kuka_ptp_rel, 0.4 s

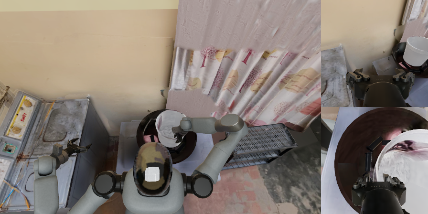R joints -140 -56 68 101 44 -20 -32, 426 -152 200, 3 19 -98, 96 26 8, 42. L joints 143 -53 -113 -121 -52 35 52, 294 467 447, 74 -30 -60, -36 -93 1, 102. Camera -176 -17 1560, 56 0 -83, 2 -100 2

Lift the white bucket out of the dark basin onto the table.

R: PTP_REL {A1 -0.25, A2 -0.02, A3 0.02, A4 -0.20, A5 0.13, A6 0.00, A7 0.20}
R: GRIP(0.0)
